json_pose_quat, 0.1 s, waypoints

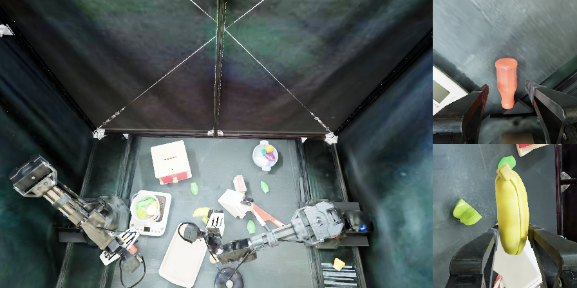R 15 11 126, 71 20 -68, 71 -17 69, 31. L -107 342 46, -6 -6 -100, -71 70 0, 46. Camera -168 14 1135, 44 -2 -90, 1 -100 2
{"right": {"position": [0.015, 0.011, 0.126], "rotation": [0.181, 0.674, 0.620, 0.359], "gripper": 0.031}, "left": {"position": [-0.107, 0.342, 0.046], "rotation": [0.039, 0.386, -0.921, 0.016], "gripper": 0.046}}

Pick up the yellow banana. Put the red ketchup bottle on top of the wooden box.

{"right": {"position": [0.014, 0.011, 0.126], "rotation": [0.179, 0.673, 0.621, 0.360], "gripper": 0.000}, "left": {"position": [-0.110, 0.342, 0.015], "rotation": [0.037, 0.382, -0.923, 0.016], "gripper": 0.047}}
